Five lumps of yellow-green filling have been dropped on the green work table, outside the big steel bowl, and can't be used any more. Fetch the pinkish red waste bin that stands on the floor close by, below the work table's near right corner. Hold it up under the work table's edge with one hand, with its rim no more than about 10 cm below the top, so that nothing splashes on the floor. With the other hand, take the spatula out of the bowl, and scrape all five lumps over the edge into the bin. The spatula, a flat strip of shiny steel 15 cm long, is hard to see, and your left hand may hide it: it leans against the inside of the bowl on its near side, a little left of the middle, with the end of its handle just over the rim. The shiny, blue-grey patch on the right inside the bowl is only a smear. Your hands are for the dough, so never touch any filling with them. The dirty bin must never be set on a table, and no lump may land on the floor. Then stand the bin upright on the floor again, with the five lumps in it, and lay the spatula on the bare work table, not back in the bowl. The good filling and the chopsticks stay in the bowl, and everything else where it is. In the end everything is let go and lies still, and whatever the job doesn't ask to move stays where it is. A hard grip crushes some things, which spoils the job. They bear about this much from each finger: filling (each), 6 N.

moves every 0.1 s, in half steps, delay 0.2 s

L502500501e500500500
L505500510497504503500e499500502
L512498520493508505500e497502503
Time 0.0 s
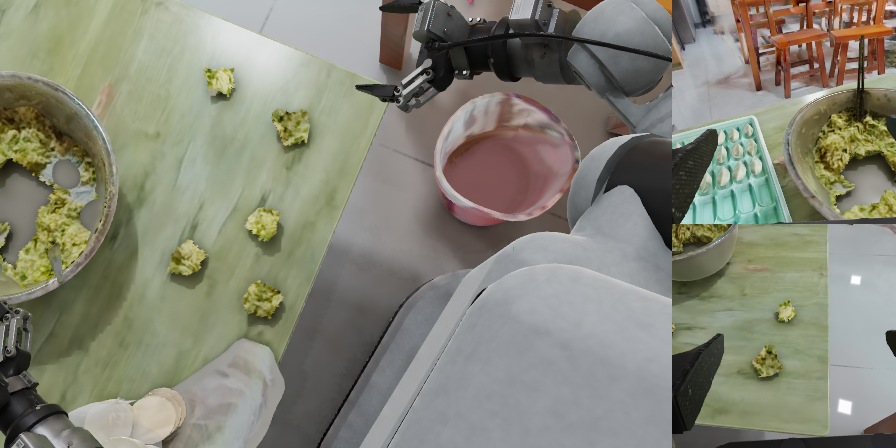C580 R503734340421557523527499596101e624697256 L385735262427527563566502575100e510727157

L518498531491510508500e495502506
L525496539488514511500e496504507
L532498548487518512500e495504509
L535500551483520514500e494504510
L542504556481522516500e492504512
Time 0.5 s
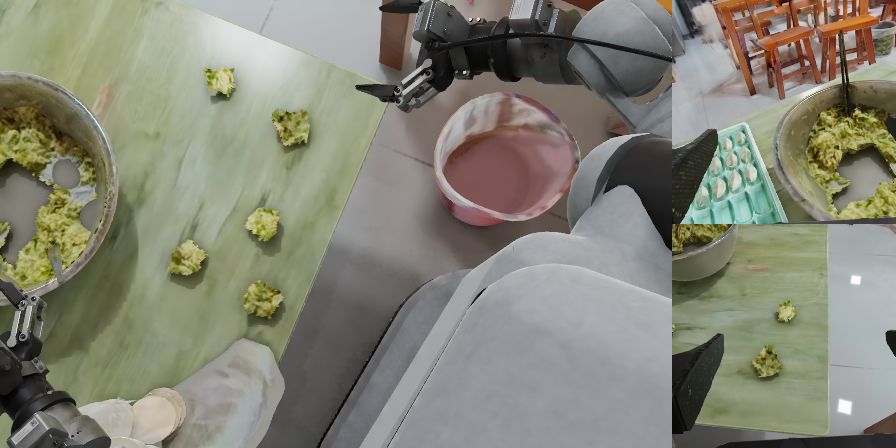C580 R503734340421557523527499596101e624697256 L389735268431527567572513568100e509728158

L544506556479524516500e491506513
L549512557474526518500e490506515
L550516555473526519500e489506517
L551520554472526518500e489506517
L551526548469524518500e486506517
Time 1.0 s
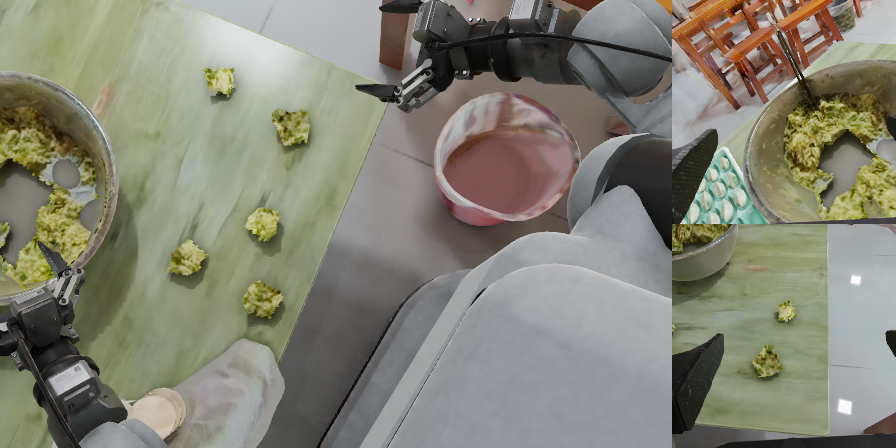C580 R503734340421557523527499596101e624697256 L399738281441533574580538546100e507729161

L547528540468524520500e486506517
L546530536465524520500e487506518
L538532527463522521500e486506520
L533530520465520520500e487504518
L526530509463516519500e487504518
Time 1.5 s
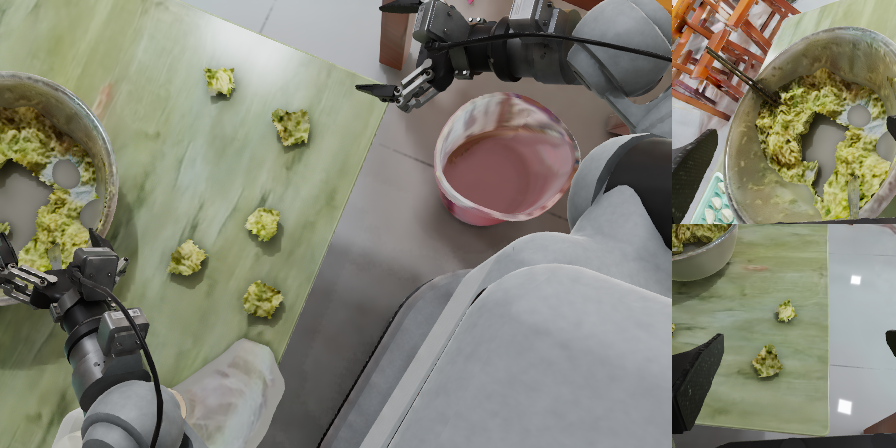C580 R503734340421557523527499596101e624697256 L410746290450547573577563512100e503731165

L519528503462514520500e487504518
L513522498463512521500e487504518
L506516490465510520500e487504518
L502512486466506518500e486504517
L494504482468504520500e486502517
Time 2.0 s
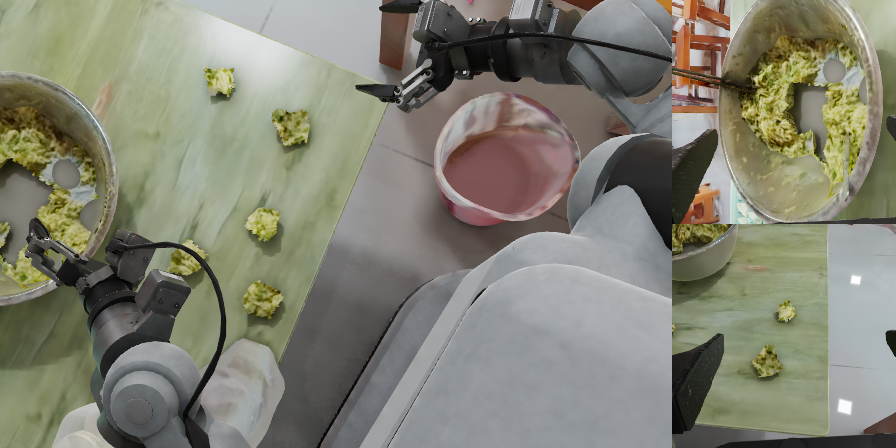C580 R503734340421557523527499596101e624697256 L414755289448562559563575478100e500732170

L493498481470502519500e489502517
L488492477473500516500e489502517
L488488477474498515500e489502517
L487484478479496516500e488502514
L490482481483496514500e491502511
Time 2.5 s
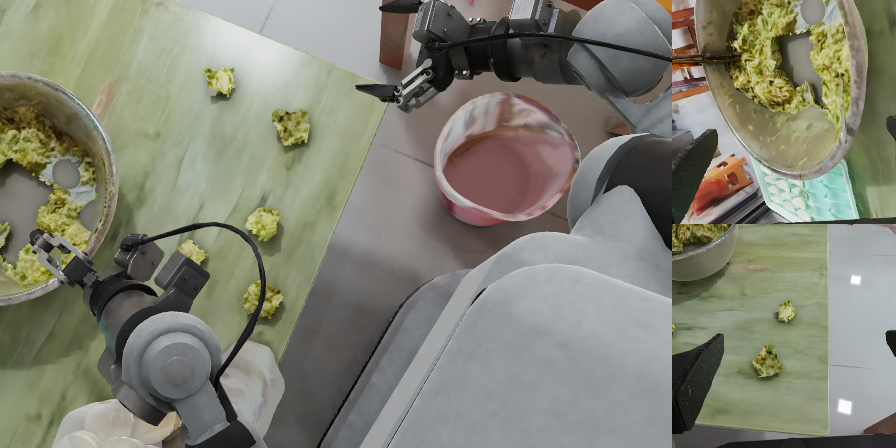C580 R503734340421557523527499596101e624697256 L411756281437567540550574455100e497732174

L491484479484496513500e494502510
L492482485485496511500e494502510
L496486489489496507500e494500510
L497488495493498505500e495500506
L498494496e499500502
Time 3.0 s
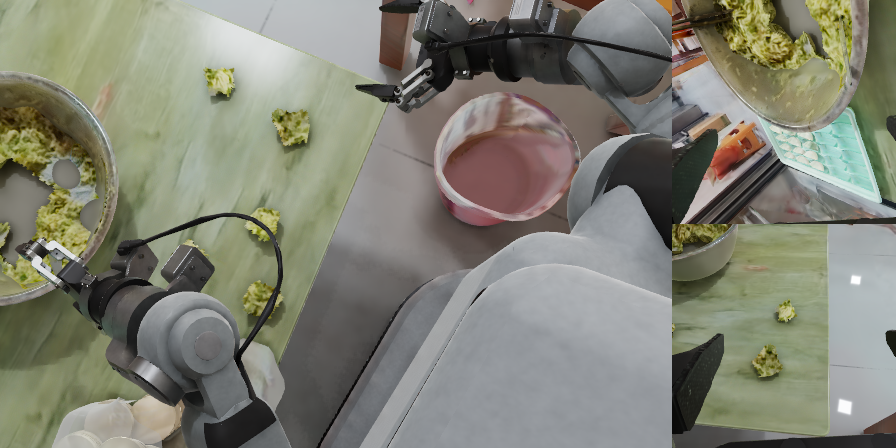C580 R503734340421557523527499596101e624697256 L408751275428564526543571445100e495733176

Le500500500
hold
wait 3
R512526489500498494495 L500502500499500502492
R524552478501496490495 L501504498499500502492
R530566471500496487500e536448504 L503508500498500499494
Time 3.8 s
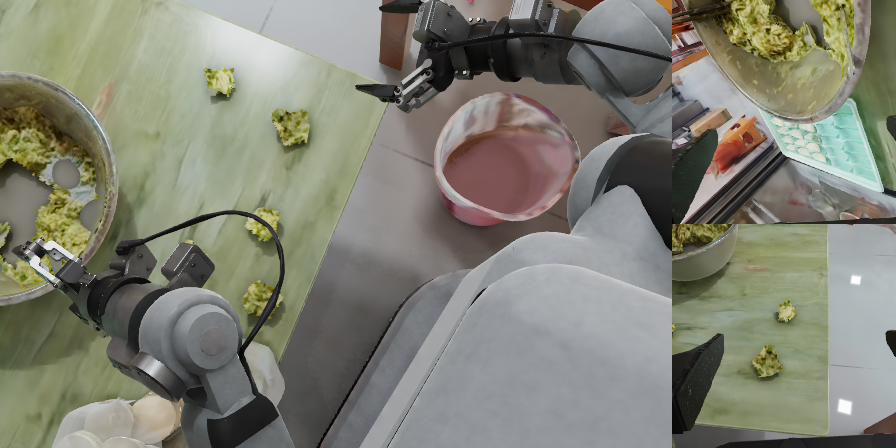C580 R504736340421557523526498596100e625696256 L407750274426563524542571443098e494733177

R520542480499498492500e535452517 L500506500e477498491
R521544476498496490495 L500506500498500499492e475496489
R525556474499494489495 L498504499497500500492
R530566471499494486500 L501508498498500499495
R518542481499498492500e520470517 L498506499
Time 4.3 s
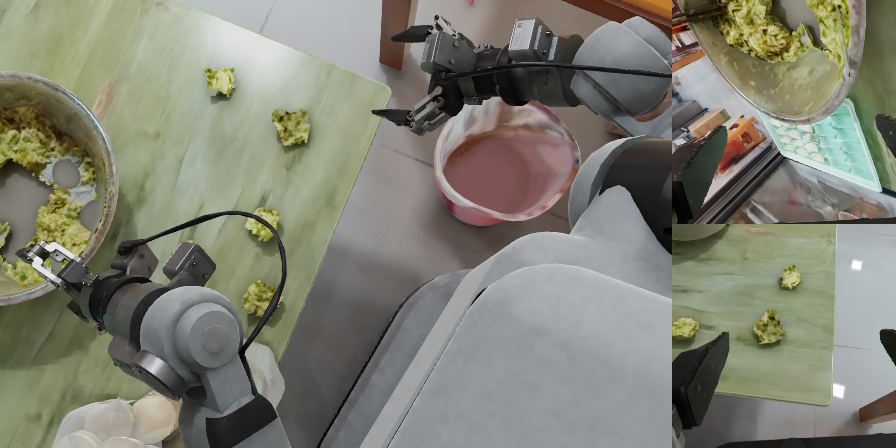C580 R510749334426564520522495597093e631688257 L408751274427564523543570443086e492732176

R517540480499498492495e520468520 L498506499500500500492
R527556471500494487495 L498506499499500502492
R530566468500494487500 L500508497497500500494
R520542480499496492500 L500506497
R520542480498496493500 L500508497498500499492
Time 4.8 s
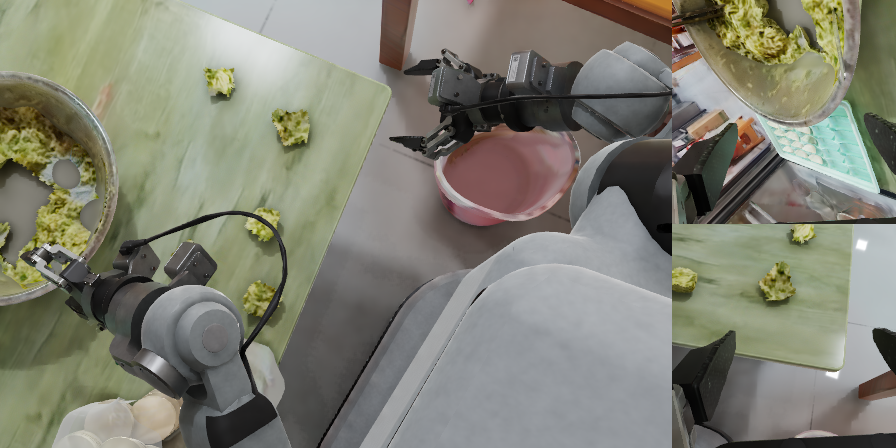C580 R515760330432570519519492598088e634682259 L408752274427564523543569442078e492732176

R527554478499496489500 L500508497498500499492
R533566473499496486500e510486516 L500510497498500499495
R518540481499496492500e509488518 L500508497
R522542480499496492492 L498508496497500500492
R530556481502496488492 L498508496497500500492
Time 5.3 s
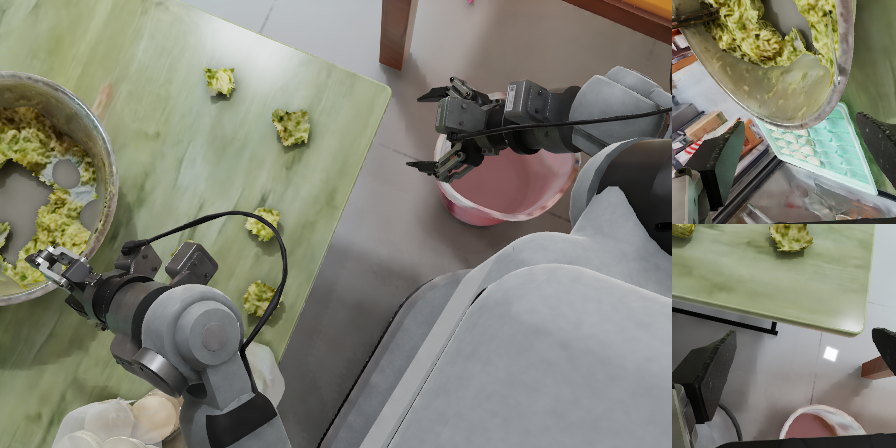C580 R521773325437576517515490598088e635680260 L408754274428565523544569442070e492732176

R535568474500496487494 L498508496498500499494
R520540483499498492500 L500506497
R519540487499496492500 L498506496497498500492
R526552488501494490500 L498508496497498500492
R535564483499496489500 L501508498498500499495e491498495
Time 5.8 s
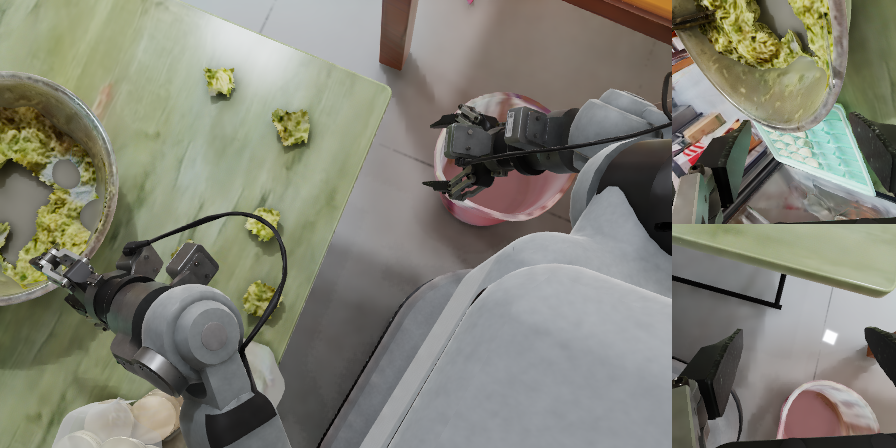C580 R527785320444581516511489599080e636680261 L408755273428566522544568441061e492732176

R523540488501498493500 L500504500e491498495
R522540490501498493493 L498504499499500502492
R529552491501496490493 L500508500498500499492
R537564487500494487495 L501508498498500499495
R522540493501496493500 L500506497
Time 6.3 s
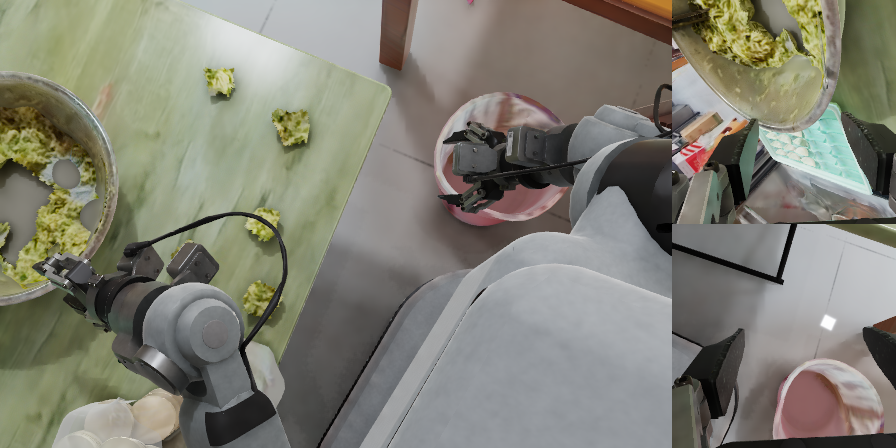C580 R536799317451586514506487599075e635682264 L409757273429567521545567440049e491732176

R522540493498498493500 L497506497500500500493
R532552493501496490500 L498508499498500499493
R539564491502496488500 L498508496497500500495
R525540492501498493500 L498506496
R525540495499496492495 L498504499498498499493
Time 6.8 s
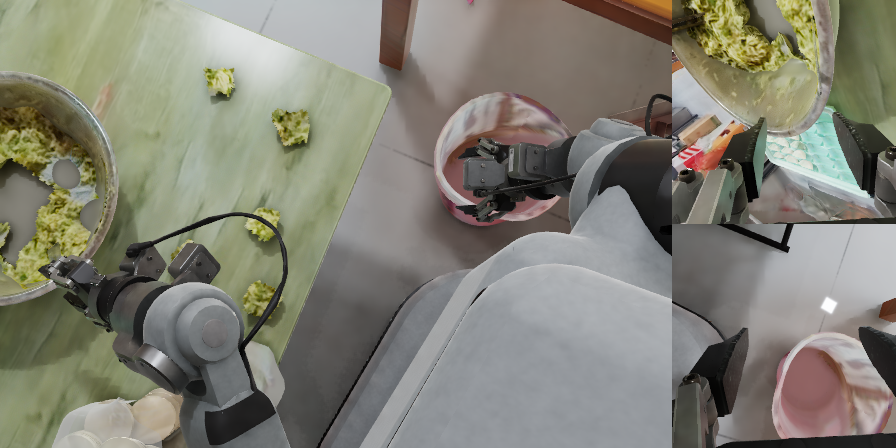C580 R543810316458590514502486599074e634685266 L409758273429567521545566440042e491732176

R532552496501494490495 L498508499498500499493
R541564495500496487500 L498506499498500499495
R525540495499498492500 L497504497
R524538497501498493500 L497506497499500502495
R534552497502496491500 L497506497499500502495
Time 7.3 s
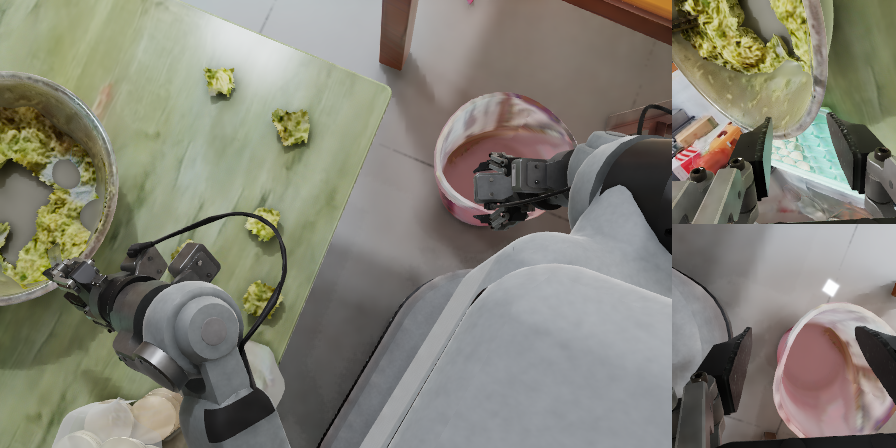C580 R551822314465593513498486599069e632689268 L409759273430568520546565439035e491732176

R542564494499496489500 L500508497
R527540496499496492500 L498506499
R525540498501496493500 L498506499498500499500
R532552496501496490500 L498508499
R542564494500496487500 L498508499
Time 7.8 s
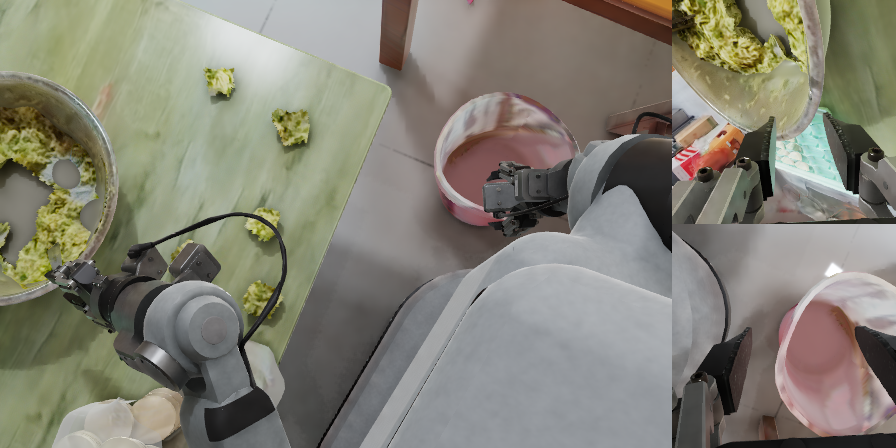C580 R558833313472595512493485599069e630693271 L409760273430568520546564439030e491732176

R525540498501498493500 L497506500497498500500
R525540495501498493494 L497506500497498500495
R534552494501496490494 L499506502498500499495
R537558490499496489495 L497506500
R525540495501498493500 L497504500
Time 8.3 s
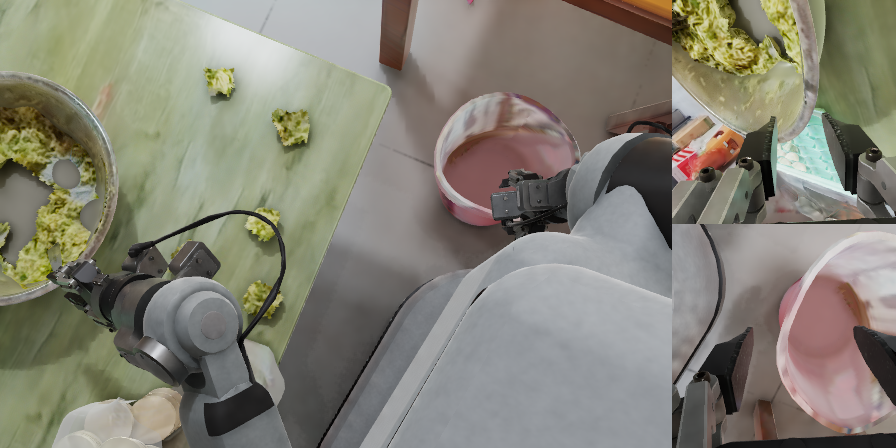C580 R567847313480597512488485598065e626698273 L409762273430569518547563438026e491732177

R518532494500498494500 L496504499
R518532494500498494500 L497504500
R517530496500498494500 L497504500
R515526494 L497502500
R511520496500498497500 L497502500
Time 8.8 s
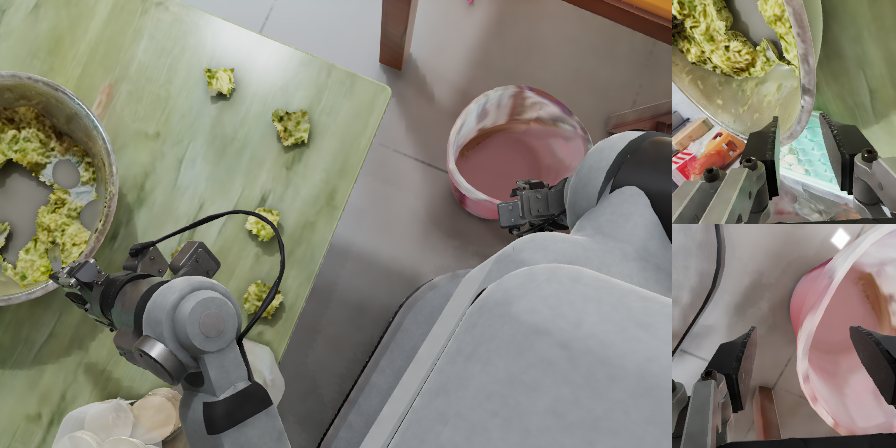C580 R573856312486598512486486598063e623703274 L409763273431570518547563437026e491732177

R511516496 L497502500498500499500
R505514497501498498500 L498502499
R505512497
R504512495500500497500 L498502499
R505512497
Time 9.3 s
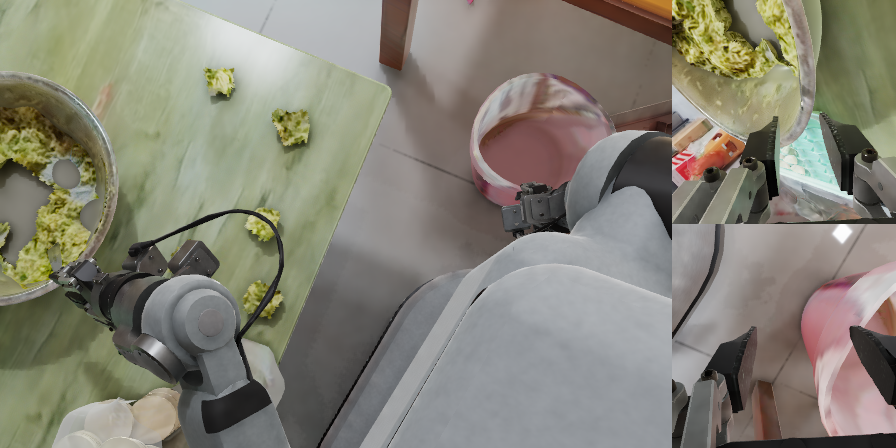C580 R576860311488598513484485598063e621705275 L409763273431570518547562437026e491732177

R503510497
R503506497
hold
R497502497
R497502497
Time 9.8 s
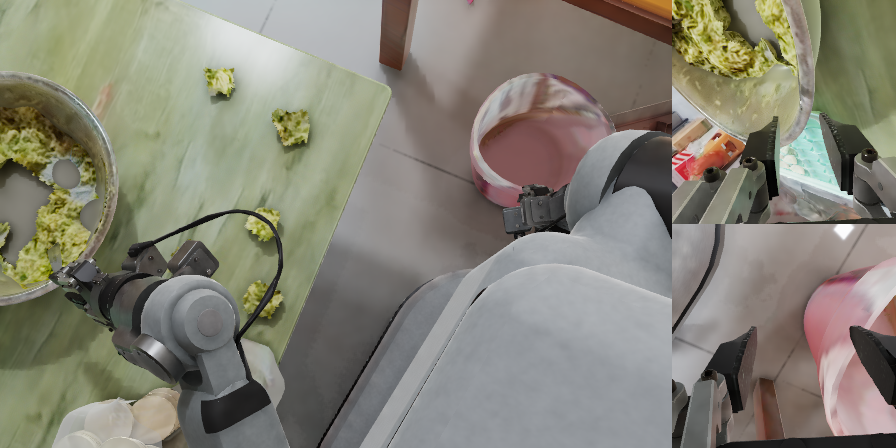C580 R577861311489599513484486598063e620706275 L409763273431570518547562437026e491732177

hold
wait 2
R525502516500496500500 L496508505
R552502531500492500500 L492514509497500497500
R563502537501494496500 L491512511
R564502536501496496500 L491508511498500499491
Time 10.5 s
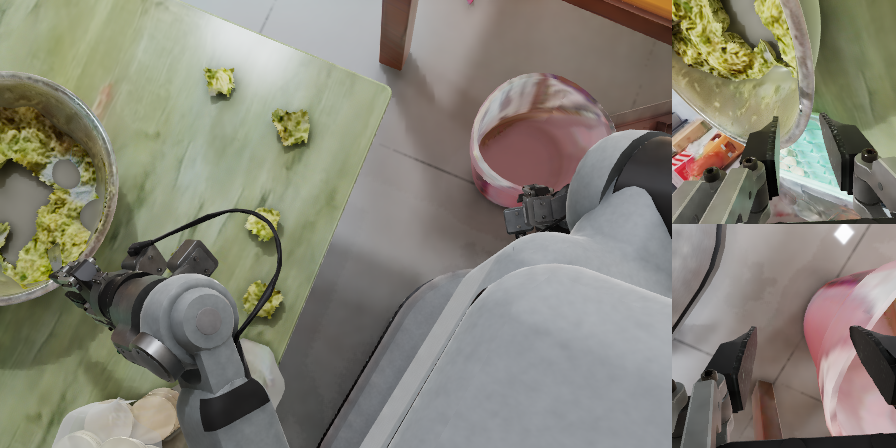C580 R579862313487598512482486597063e620706276 L409765273431571517547561437026e490732178

R564502536498494499500 L491510511497500497491
R563502537500494497500 L491508511497500500494e477498512
R535522527 L490508512497500500492e474496512
R504542514 L491510513494500498493
R494554508500502500494 L491512513497500497494
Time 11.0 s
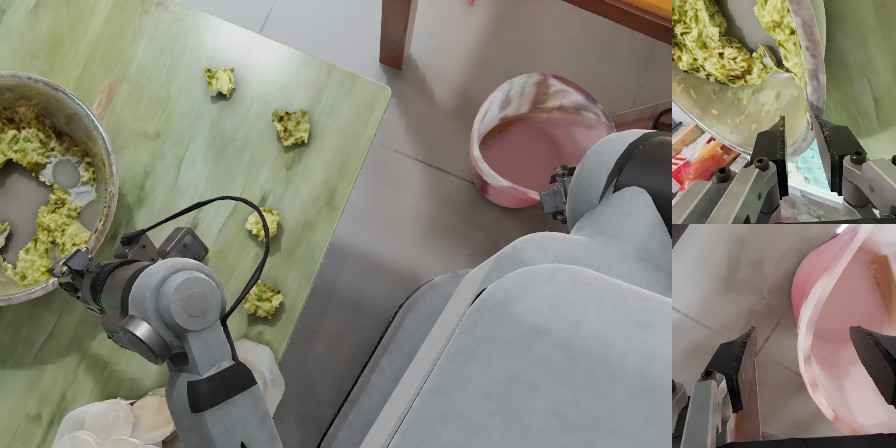C580 R593863321489599512476486596063e620705282 L406767276432572515548559436016e487732182

R496556505500502500494 L494512513
R502550507501500498490 L499510502498500499489
R502544507500500497492 L503506497498500499490e490498494
R502530504498502499460 Le489498491
R502518504500502500460
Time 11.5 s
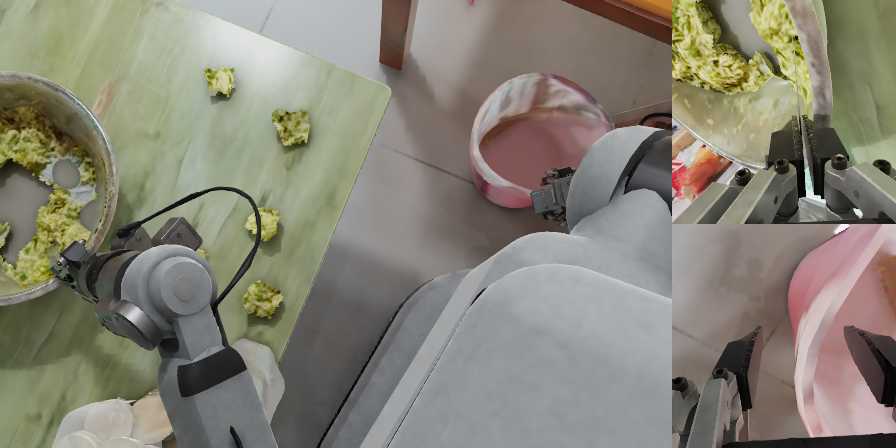C580 R591876323488599512476485596054e610715285 L405770278434574514550557434002e485732184

R506508500500500500460 L512482486500502503500
R505504494498500499478 L523462473
R502502494498500499488 L532446472509500502500
R501502496498500499490 L535440477514500502500
R501500496498500499490 L524460484510500503500
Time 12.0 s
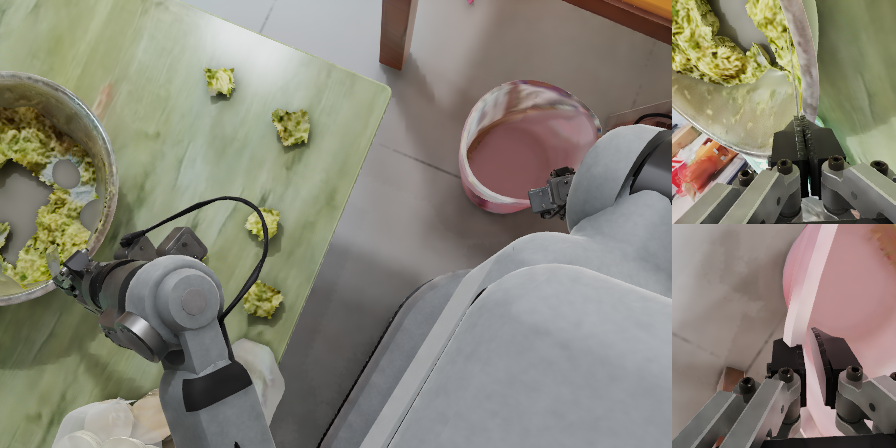C580 R591879324488599512477485596011e605718287 L408765274433573514549558435001e485732180

R484482510498496499490 L525460498520500504500e548502475
R469464524500490500490 L537452505533500502500e567502465
R457450542503488503490 L545448506538498498500
R454448548503488503490 L542448507538498498500
R449446535502484501490 L539460497530496489500
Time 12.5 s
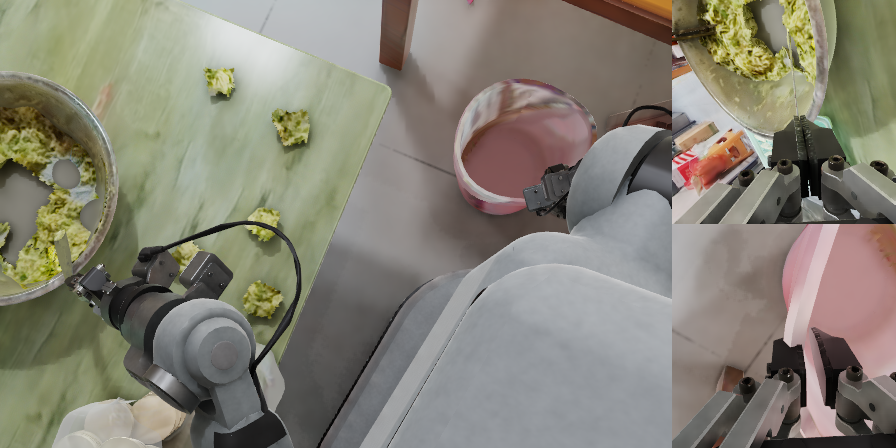C580 R588875325489599510473487595011e609715288 L416753273432568529548570448001e495732172

R445444527502480501490 L537470484522496480500
R459460518503484503490 L520478488516496485500
R458466493502482501490 L517488483509496484500e525500505
R460462474500476500490 L524498478507496477500e521502510
R452462473500476503490 L518494479507494477500
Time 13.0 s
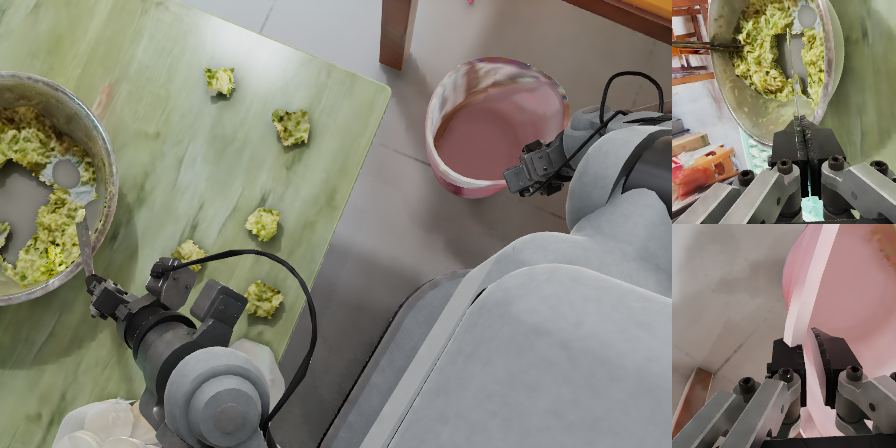C580 R577864330487599509459486590011e615708292 L425746273440568542559573465001e504731165

R451464471502476501490 L518500479507492480500
R454464464502474501490 L522508480511490478500
R456466462500476503490 L525514479508492478500
R456466462500476500490 L526518475507490480500
R454464461500474500490 L531524476511488478500
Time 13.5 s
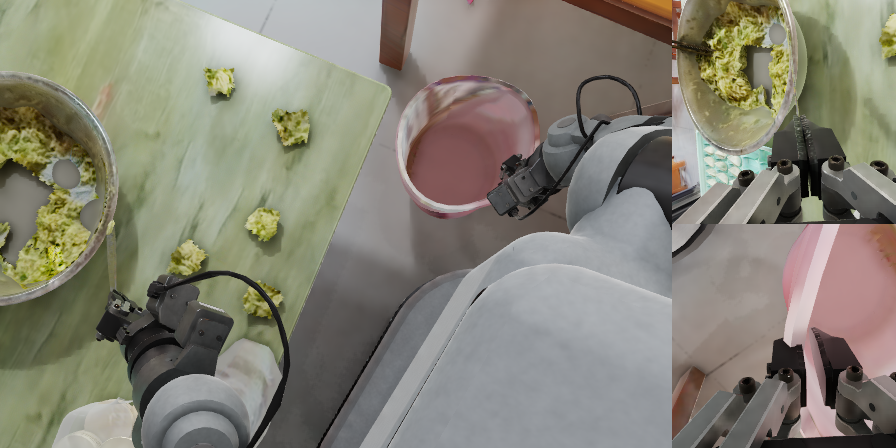C580 R567855321485599506441486579011e620703294 L431747268453577544575561473001e509730166

R450466463500476503490 L529526478511490481500e535488474
R453466463500476503490 L526526475508488481500e532486472
R454464461502474501490 L529530472508488478500
R454466464500476503490 L528526476508490481500
R453466460500476503490 L533528470508492481500
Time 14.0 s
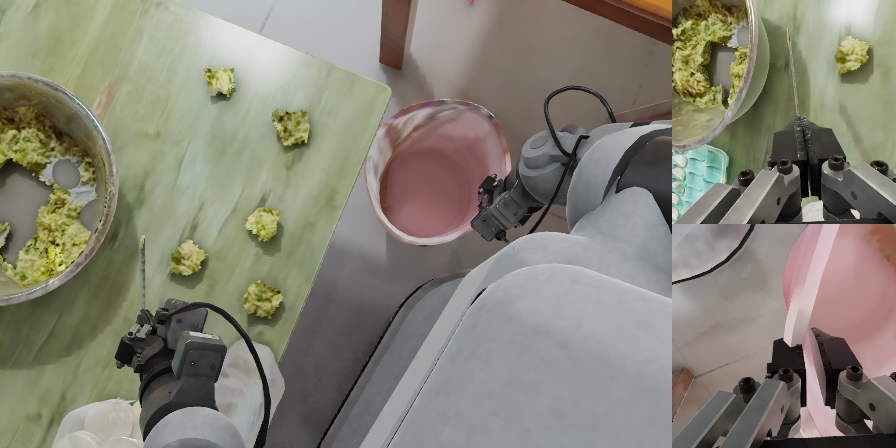C580 R557848311485599503425486564011e621700297 L440754263465581547587546486001e518728162

R453466460502472501490 L543530471508492478500e537476466
R449466462500476503490 L538530467505492478500e525478464
R449468467500478503490 L543528465501496480500
R452470467500478503490 L551528462498498480500
R450468463500476503490 L558528463500498479500
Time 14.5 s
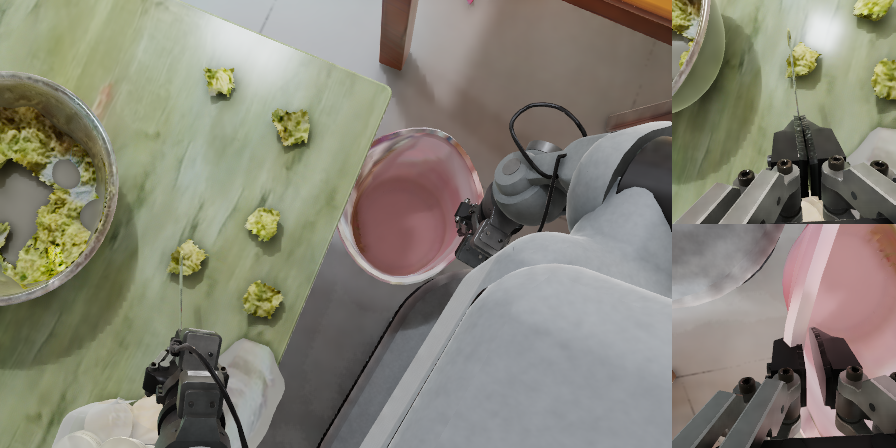C580 R547840300485599499412487546011e621699301 L450761257478583552596529494001e527723156

R465478476500484503490 L538518474500498487500e511480465
R461478472500484503490 L513508488e491490471
R456472465502476501490 L501500496
R450470460500478503490
R448470459500478503490
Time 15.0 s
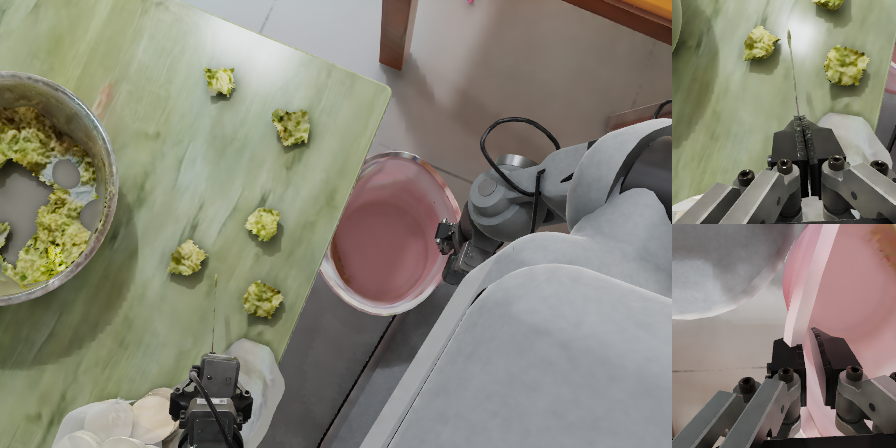C580 R539835291485599496405487529011e618701304 L458765251487585551598517496001e531719150

R452474457499476502490
R451474456497480503490
R468482476499488504490
R474486481500490503490 Le491500492
R474486481502490501490 Le491500492
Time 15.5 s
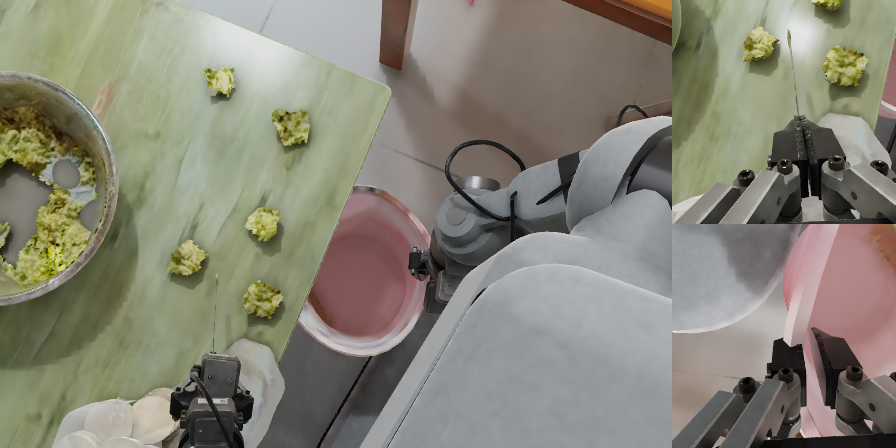C580 R530830281486599493401487510011e613705306 L459765251487585552598517495001e531718149

R470484477499490504490
R473486482497492503490
R482490487499494502490
R482490490500494503490
R485490490
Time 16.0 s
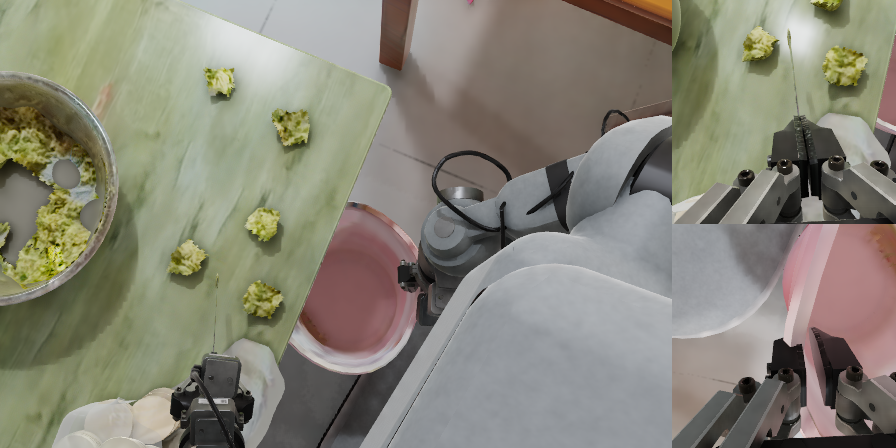C580 R526827277487599492401487502011e610707306 L459765251487585551598517495001e530718149

R483490489500496503490
R482490490500494503490
R484490491
R487492494
R490494497
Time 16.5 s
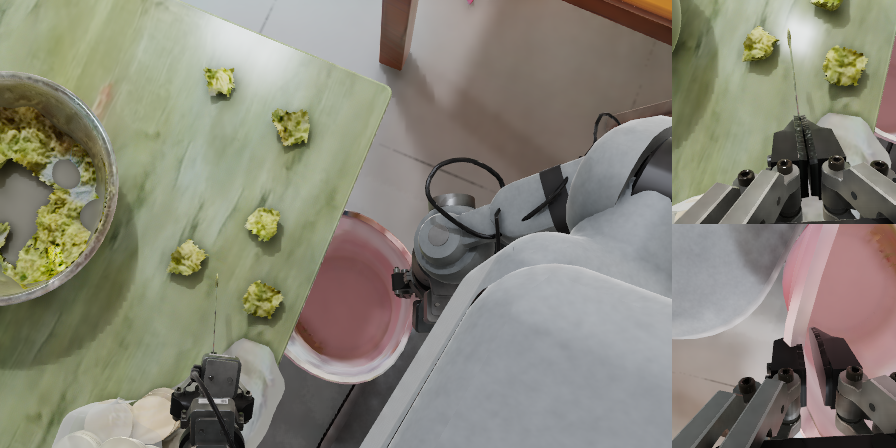C580 R524826275487599492401486498011e609709306 L459765251487585551598518495001e530718148

R493496499
R492496501
R492496501
R494496500
hold
hold
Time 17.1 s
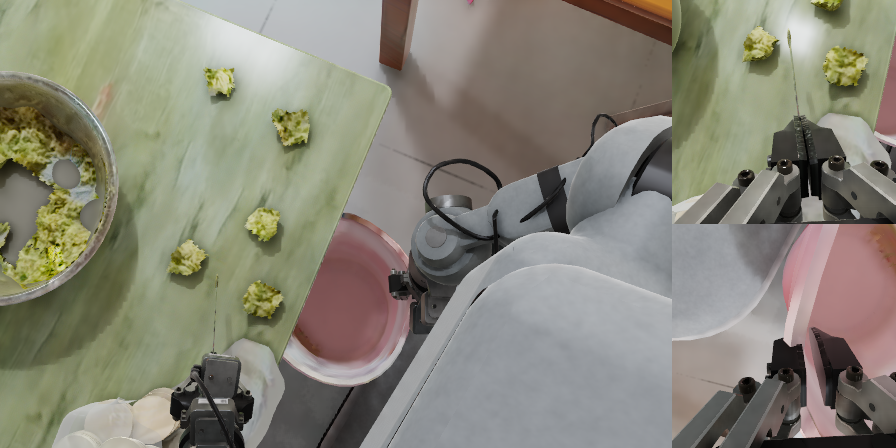C580 R522826274486599491401486497011e609709306 L459765251487585551598518495001e530718149

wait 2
L500530500501498490500
L503560500501494480500
L500578494499490476500
L500578494502490476500
L507574495501492477500e489508507
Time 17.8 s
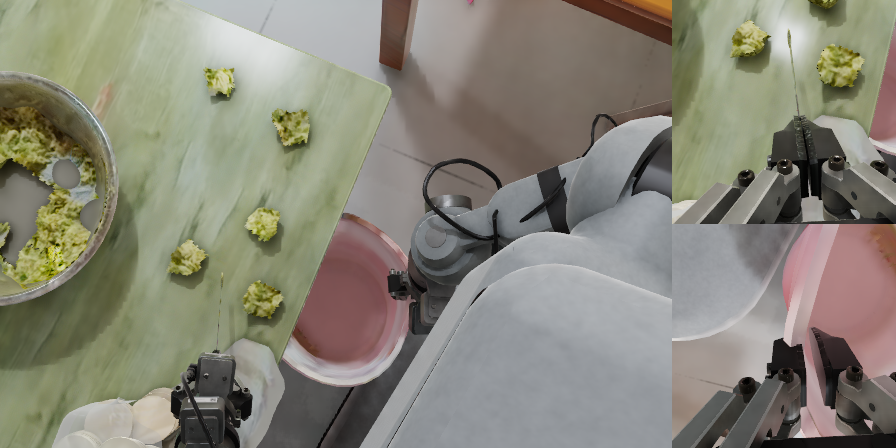C580 R522825274486599491401485497011e609709306 L459772252494585552600509498001e530720151

L514572493500492479500e487504500
L539544494499496486500
L563518493498498490499
L561506496498498493499
L559502498501500493499
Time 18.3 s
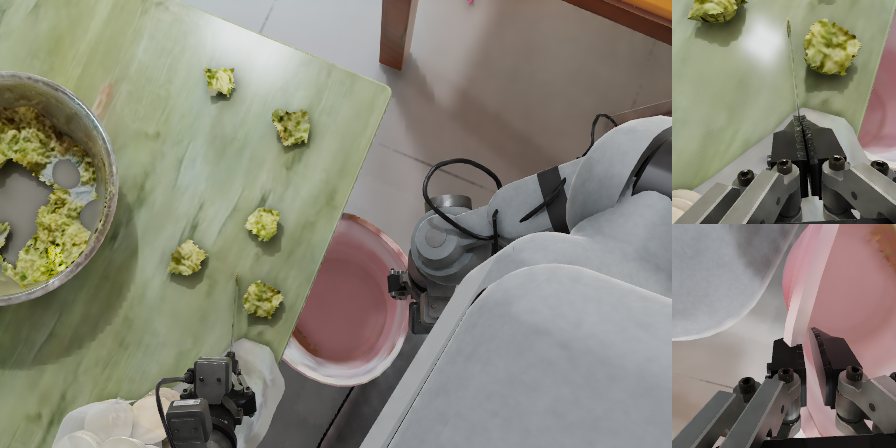C580 R522825274486599491401485497011e609709306 L464786252504584554600493504001e530720153

L569500499501502490500e525476477
L558502499499502492500e512482476
L557502498499504492500
L568500497499506489500
L552500497499504492500
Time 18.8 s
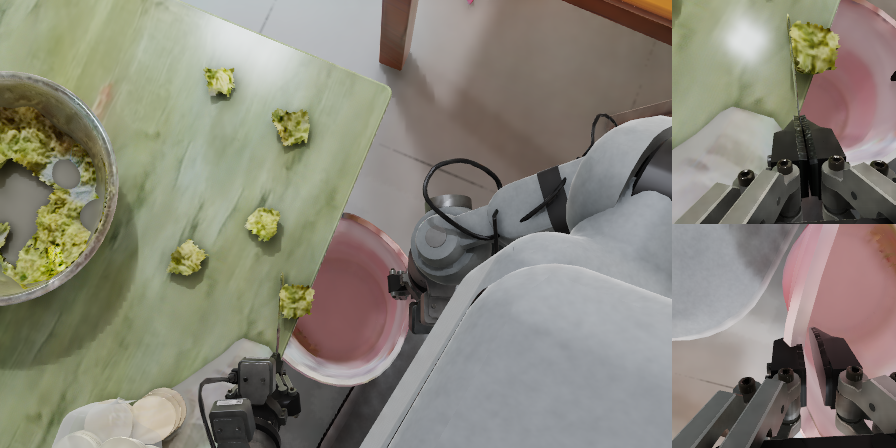C580 R522825274486599491401485497011e609709306 L479786252510584553599486503001e537716149

L505482512503506503500
L470464529507510511500
L456452539510512513500
R504500511 L453466546512508510500
R511500525 L450480550512504508500
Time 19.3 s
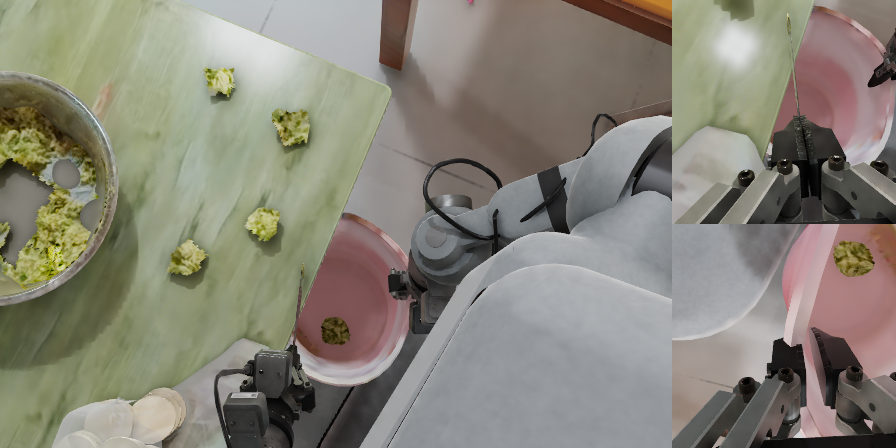C580 R522825274486599491401485498011e609709306 L482782255513583555599486497001e535716148

R514500533 L451488548510502503500
R513500532 L450490550509506502500e435534527
R512500529 L446496551506508502500e423534526
R514502530 L446498548505508504500
R510502519 L449504548503510503500
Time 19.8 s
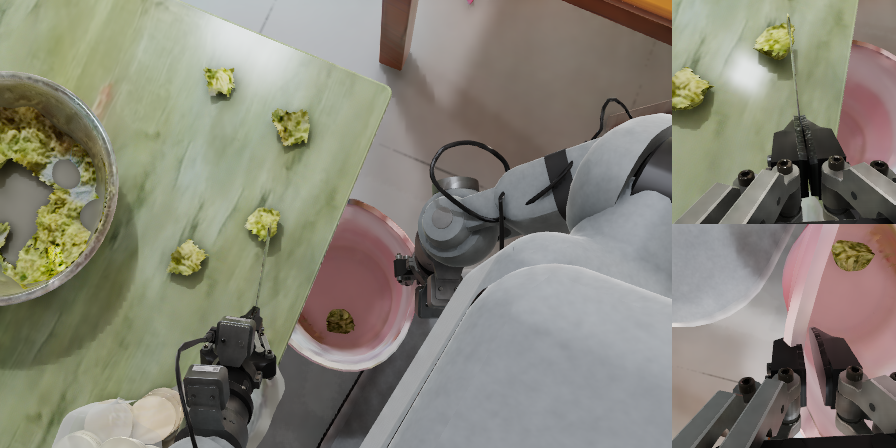C580 R525825280485599491401485498011e610706309 L470776268512578562599492491001e523724155

R505502507 L449510548500512503500
L450512544499512504500
L470536527498506493500e434510520
L485562511496500483500e451504511
L502574494491496482500
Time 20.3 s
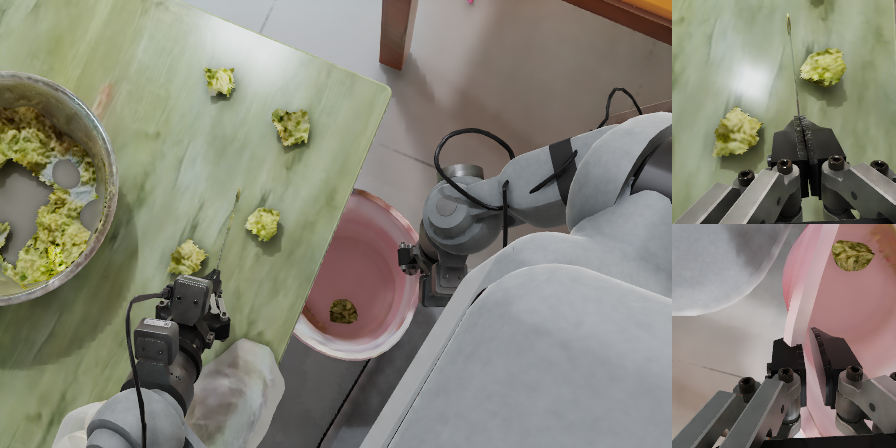C580 R526825284485599492401485498011e611704311 L458778280516576563598494482001e505730164

L516564493494496482500
L545536491499500489500
L563514485498502496500e526492469
L550502490e515492470
L553500487497506500500
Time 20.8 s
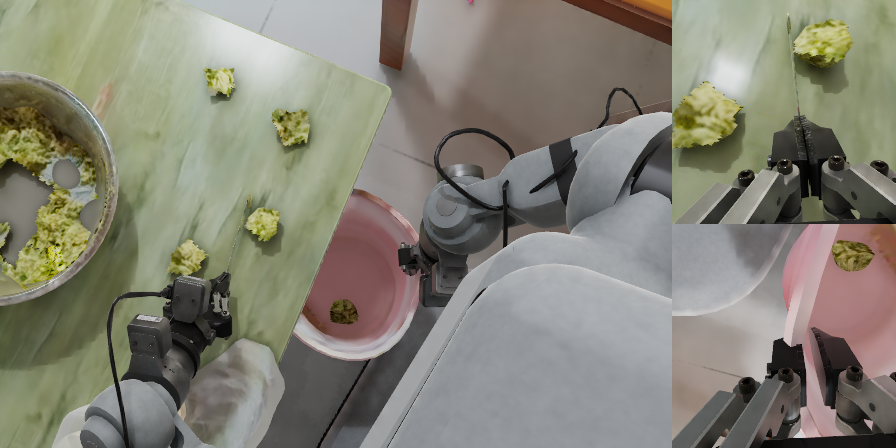C580 R526825284486599492401485498011e611704311 L462790279524576560597482483001e502730165

L561498484
L556498487
L556500487498504499500
L563498485
L557500485498504499500
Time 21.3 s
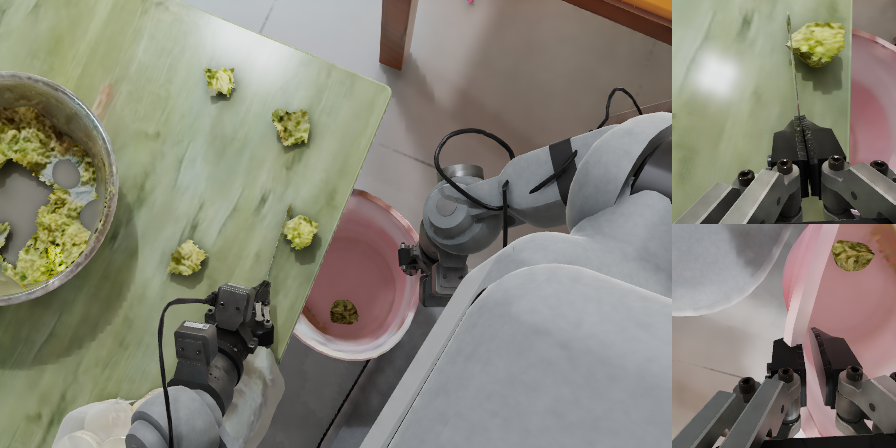C580 R526825283486599492401485498011e611704311 L475790276526577559597482481001e509728158

L558500484
L558498484497502500500
L561498484
L522486495
L495478503503500500500
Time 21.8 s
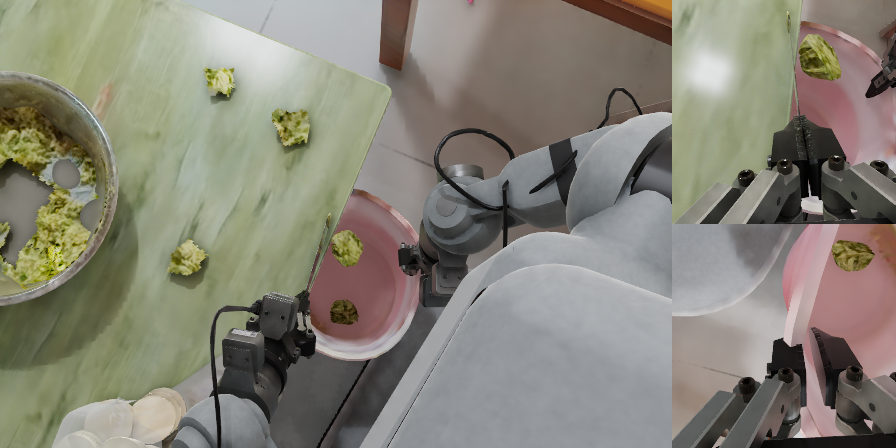C580 R526825283486599492401485498011e611704311 L489789272527578557596482479001e516725153

L481476507e499504510
L483482504e501504511
L485484506503498500500
L487488502
L490490502
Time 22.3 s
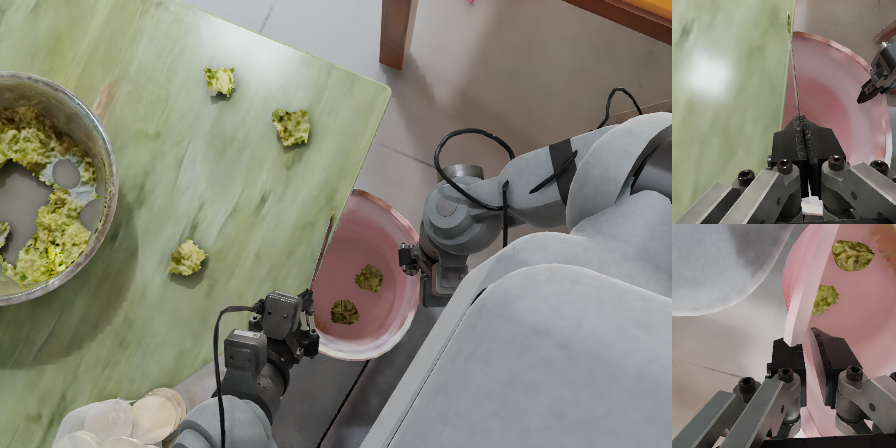C580 R526825283486599492401486498011e611704311 L488785273527577558596482479001e517725153

L492488504
L490488502501500498500
L490490502
L492496501
L496498499
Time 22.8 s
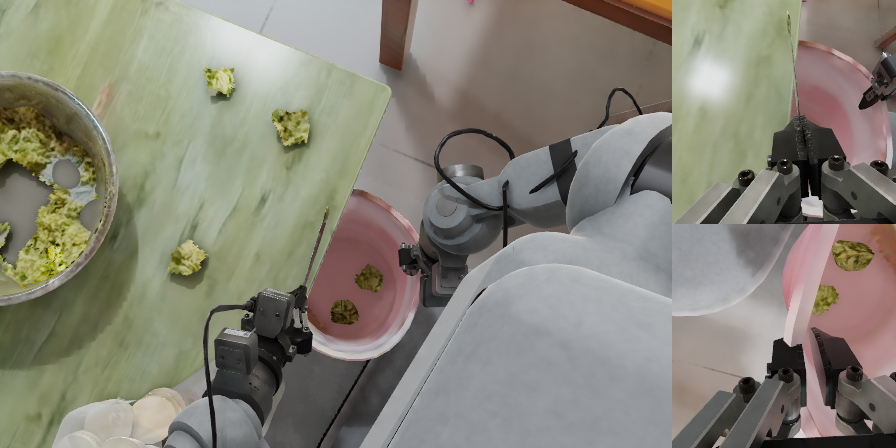C580 R526825283486599492401486498011e611704311 L486782274528576559596482479001e516725154

hold
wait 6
L471496494502494504500
L442492485502486507500
L430494480502484507500
L432494481501486508500
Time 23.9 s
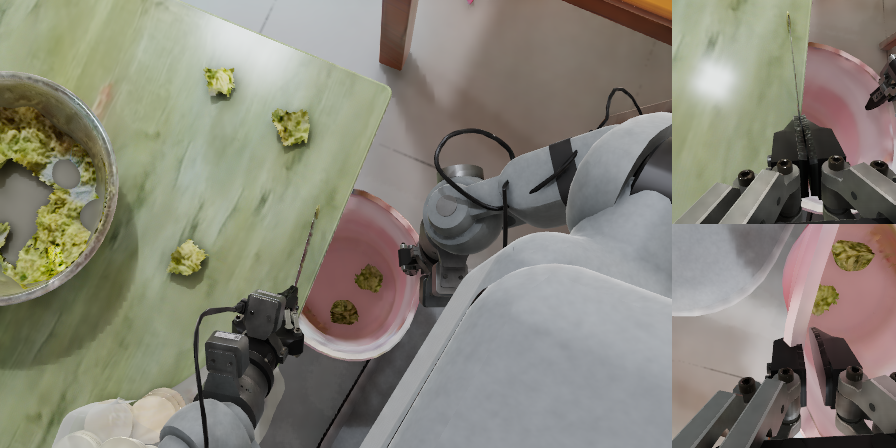C580 R526825283486599492401485498011e611704311 L482781273525576560597483481001e516725154

L429494482499488510500
L429492485499488507500
L454494492500492506500
L452494491500494506500
L439494488499492507500
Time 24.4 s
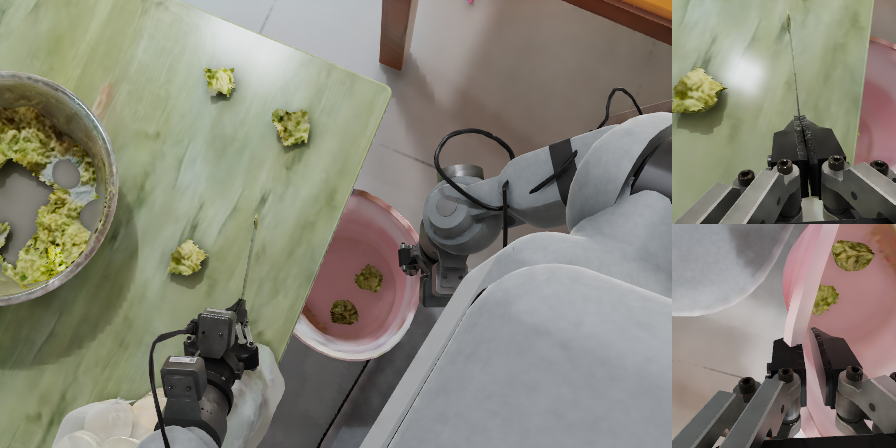C580 R526825283486599492401485498011e611704311 L465779269513577563599489492001e515725153

L424492485498490509500e490508515
L455496491499494504500e498506514
L455494494499494507500
L442492491498494509500
L424490488498494512500
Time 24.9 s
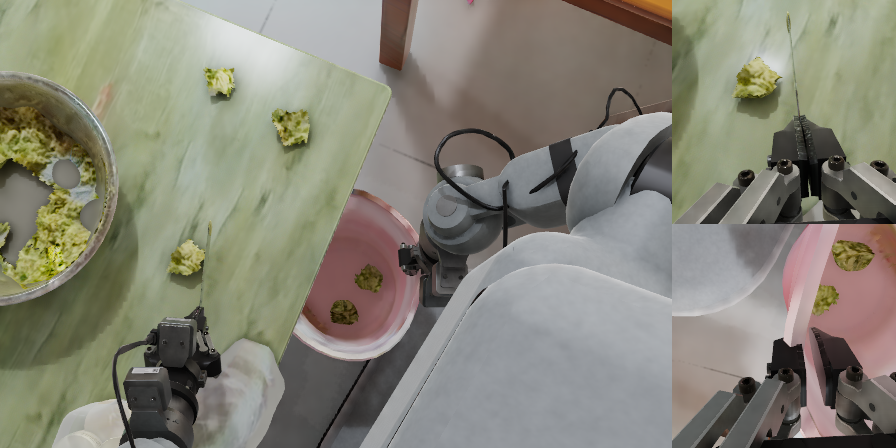C580 R526825283486599492401485498011e611704311 L452777267505578563600495498001e512727155

L424504488496494507500
L429516487496494505500
L448516490
L475538495498496490500
L494564498500494479500
